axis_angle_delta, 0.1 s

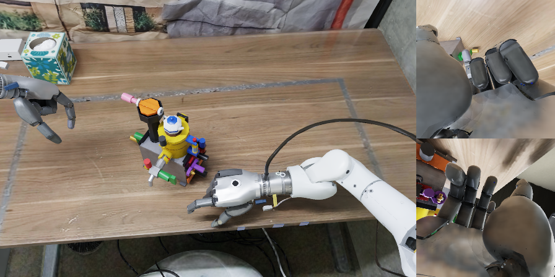R 335 -23 47, -52 61 -60, 34 79 51, 59, tips -67 129 239, -68 202 238, -92 134 186, -105 129 163, -107 127 139. L 483 293 224, -42 -12 -90, 90 -18 -40, 48, tips -76 131 220, -75 193 221, -36 153 135, -15 153 131, 1 157 123. Camera 23 -17 876, 55 -3 -84, -5 -100 0

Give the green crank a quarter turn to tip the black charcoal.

right position: 0.0 0.0 0.0; gripper: 6.0; thumb: 0.0 0.1 0.0; index: 0.0 -0.1 0.0; ring: 0.0 0.0 0.0
left position: -1.0 1.3 -0.7; rotation: -0.03 1.00 0.06 0.9; gripper: 5.0; thumb: 0.0 0.0 0.0; index: 0.0 -0.1 0.0; middle: 0.0 0.0 0.0; little: 0.0 0.0 0.0
